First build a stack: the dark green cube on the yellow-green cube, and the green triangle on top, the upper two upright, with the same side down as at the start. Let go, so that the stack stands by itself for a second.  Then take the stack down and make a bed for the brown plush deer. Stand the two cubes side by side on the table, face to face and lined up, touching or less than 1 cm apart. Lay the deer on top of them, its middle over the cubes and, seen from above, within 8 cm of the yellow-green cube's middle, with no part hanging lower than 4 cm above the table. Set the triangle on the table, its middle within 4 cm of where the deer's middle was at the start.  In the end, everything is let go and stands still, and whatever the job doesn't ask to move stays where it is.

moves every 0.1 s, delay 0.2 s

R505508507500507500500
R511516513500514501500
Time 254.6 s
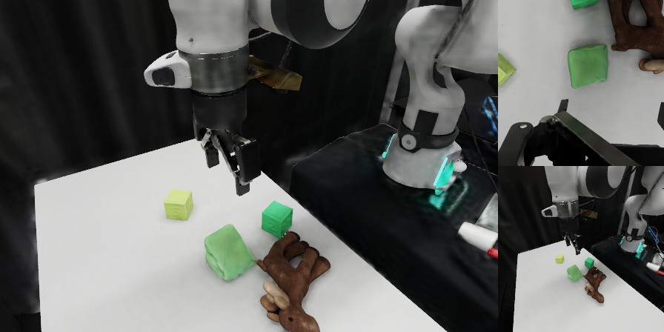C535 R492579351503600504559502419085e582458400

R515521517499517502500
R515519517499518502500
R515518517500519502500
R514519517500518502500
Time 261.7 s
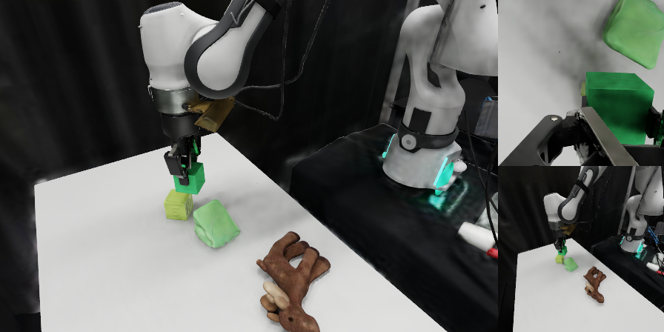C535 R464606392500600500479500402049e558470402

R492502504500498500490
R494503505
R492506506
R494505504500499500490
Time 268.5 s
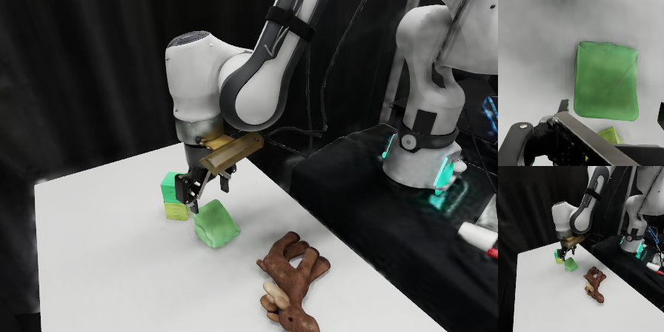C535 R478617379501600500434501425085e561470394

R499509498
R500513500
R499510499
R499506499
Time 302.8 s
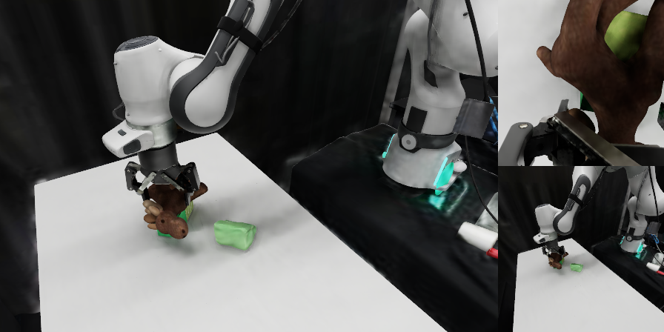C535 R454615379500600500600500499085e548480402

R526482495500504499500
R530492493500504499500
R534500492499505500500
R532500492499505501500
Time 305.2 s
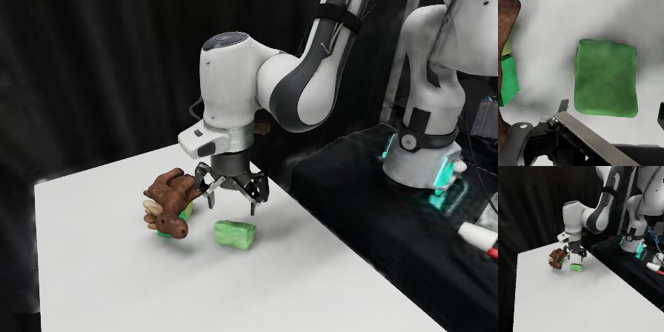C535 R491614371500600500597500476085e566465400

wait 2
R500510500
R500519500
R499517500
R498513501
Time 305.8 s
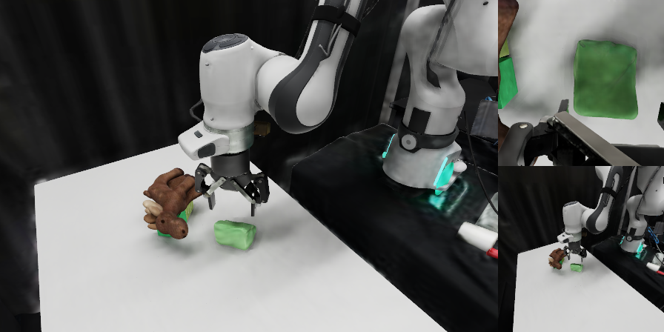C535 R492616371501600500597499476085e565466400

R499509501
R500513501
R499510500
R499506500
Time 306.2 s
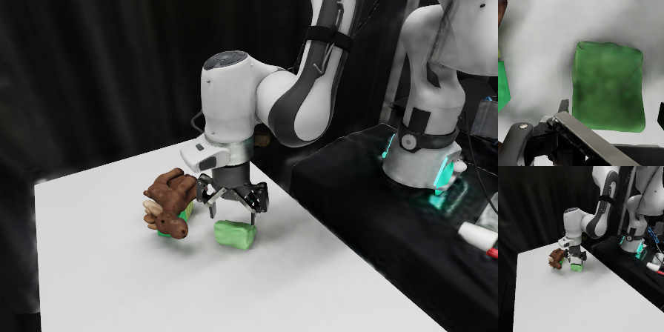C535 R492623371501600499597499476085e561469399

R499505500
R500508501
R499508501
R499507501
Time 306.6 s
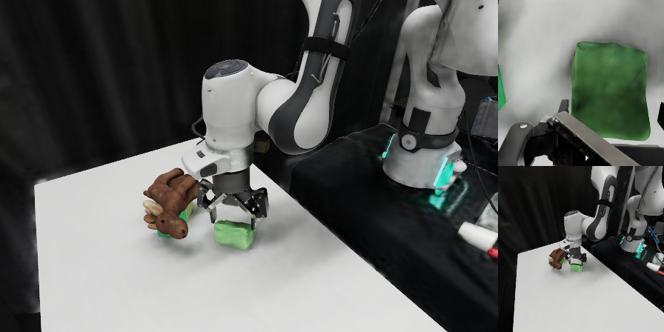C535 R492625371501600499597499476085e559471398

R499505500
R499503500501501501460
R499501500501501501460
R500500501501500500460
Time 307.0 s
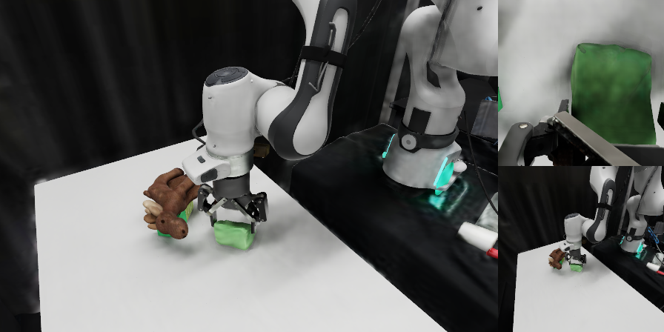C535 R491628371501600499597499476084e557472397

R500500501500500500460
R500500502500500500460
R500500501500500500460
R501500500500500500460
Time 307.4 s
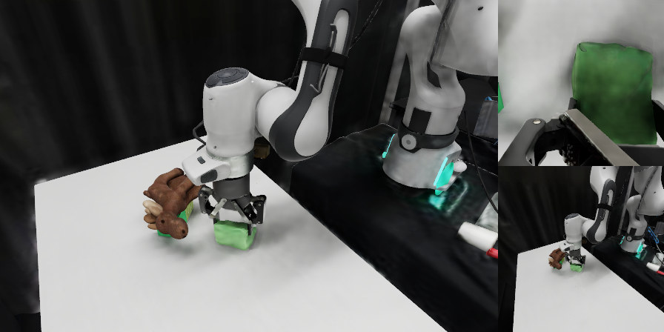C535 R491628371500600500597500475071e557472397

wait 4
R504490496
R507480492
R516480484
R521488478
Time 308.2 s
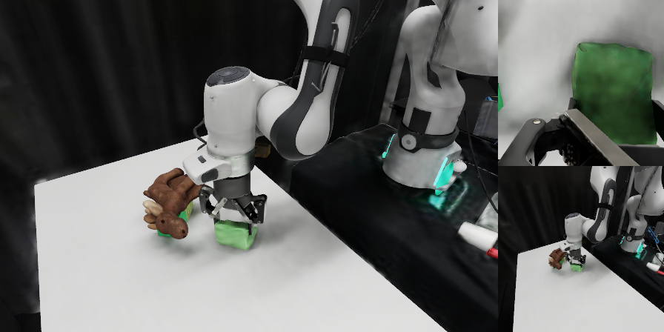C535 R492626370500600499597500475071e558471397

R524498475
R522498475
R522497477
R522498476
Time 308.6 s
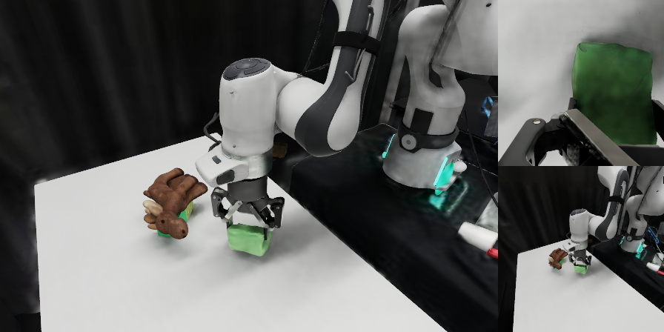C535 R502622359500600500597500475071e565467394

R522499475
R521499476
R521500477
R518501480
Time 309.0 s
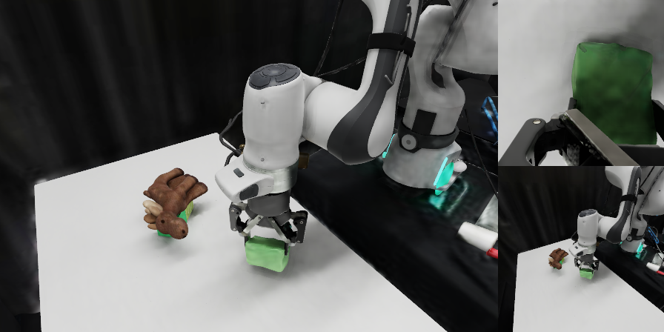C535 R510621350500600500597500475071e568466392

R513501486
R508504489
R506507492
R506508492
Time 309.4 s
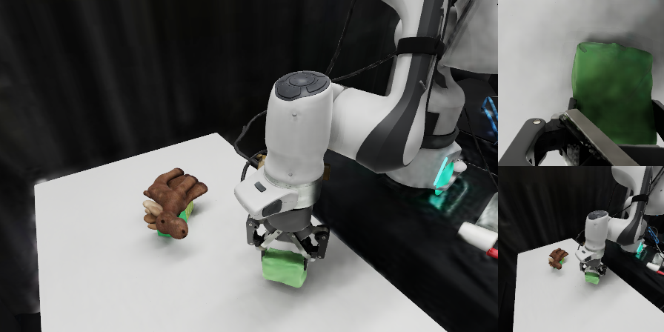C535 R517622343500600500597500475071e570466389

R504506493
R502503495
R500505497
R499508499
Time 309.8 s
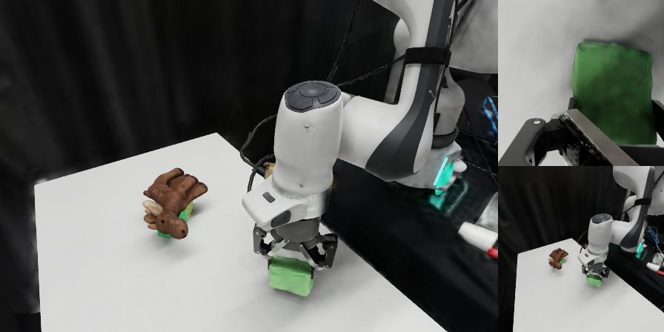C535 R520624340500600500597500475071e569468386

R497509500
R498508499
R498504499500500500515
R499501499500500500515
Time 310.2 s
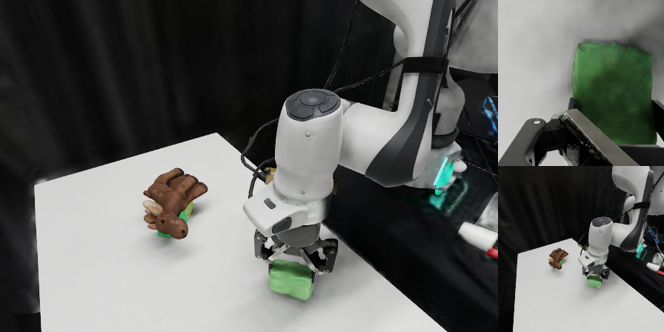C535 R520627340500600500597500475071e568469385

R498499500500500500515
R498500500500500500509
hold
hold
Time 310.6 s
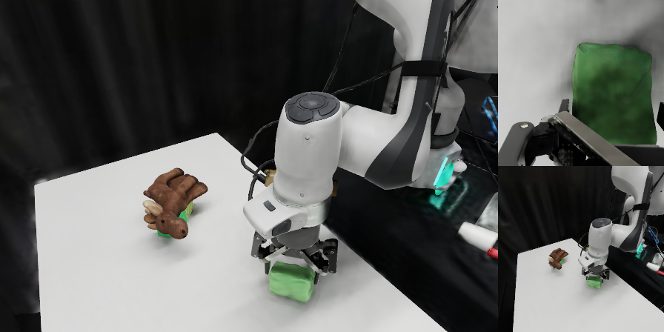C535 R520628339500600500597500475085e568469385

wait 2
R500488500
R500477500
R501462500
R503457501
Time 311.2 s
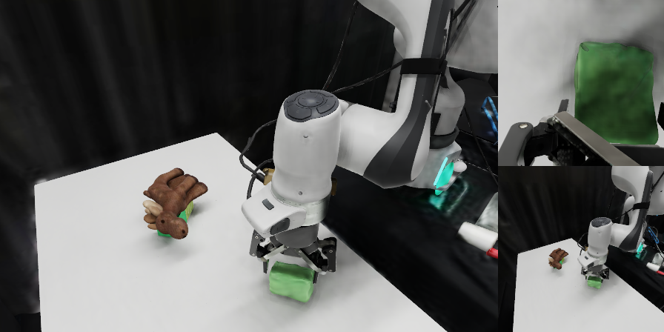C535 R519624339500600500597500475085e571467387

R503456501
R502457501
R502458501
R502458501
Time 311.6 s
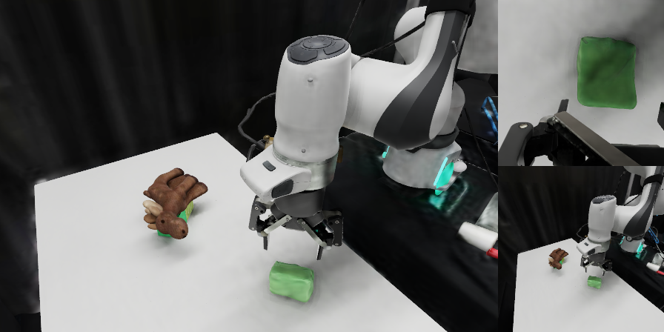C535 R519608339500600500597500475085e580460394

R502474501
R501492501
R501505500
R499503499
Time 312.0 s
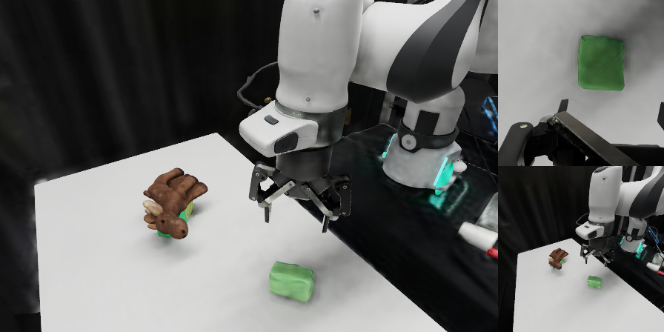C535 R520594339500600500597500475085e590456400

hold
hold
hold
hold
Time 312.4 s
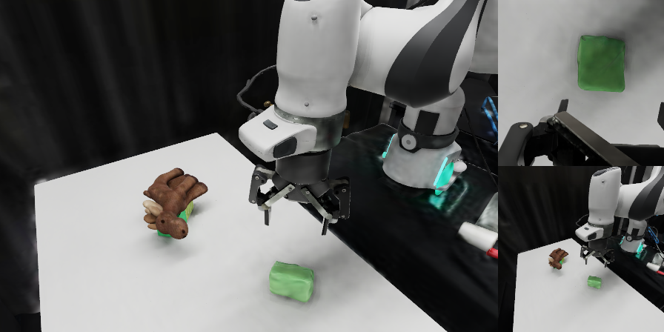C535 R520595339500600500597499475085e589456400

hold
hold
hold
hold
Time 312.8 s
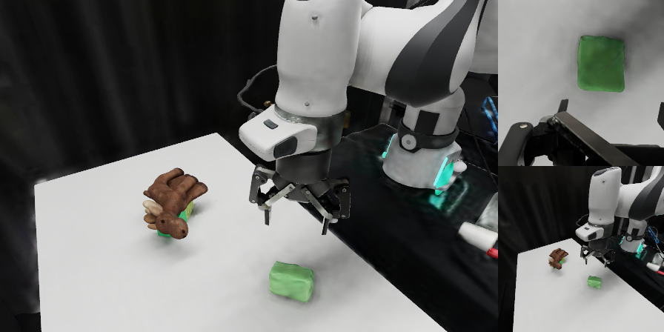C535 R520595339500600500597500475085e589456400

hold
hold
hold
hold
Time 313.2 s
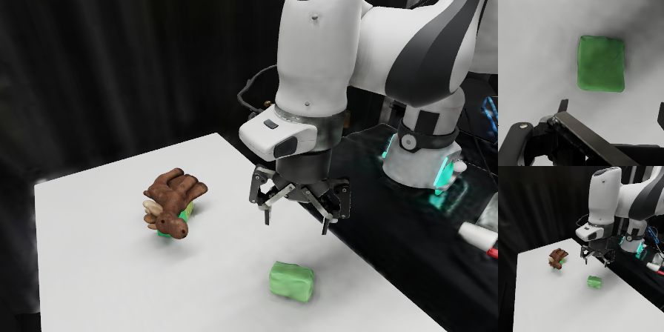C535 R520595339500600500597500475085e589456400

hold
hold
hold
hold
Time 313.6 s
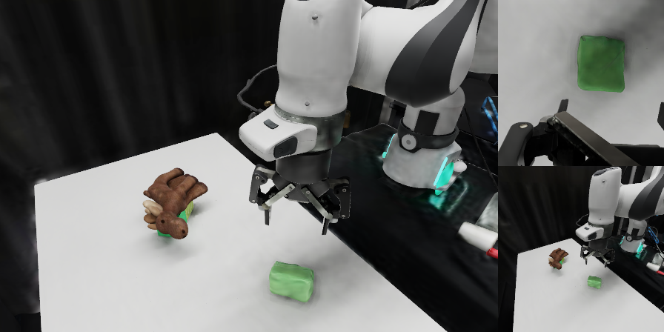C535 R520595339500600500597500475085e589456400

done
